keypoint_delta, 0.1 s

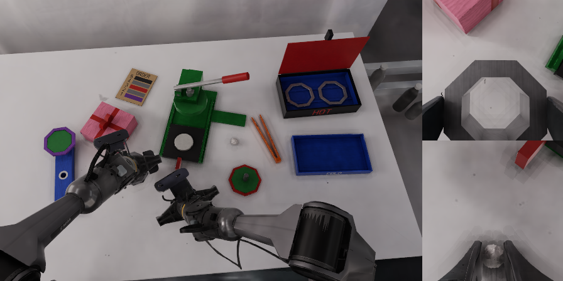R -76 847 228, -25 86 43, 86 0 51, 17. L -202 778 289, -11 92 39, 94 -3 34, 82. Camera 860, 0 91 42, 100 0 0

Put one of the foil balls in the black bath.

R519479504514501506490501491 L504478499503496497529510499
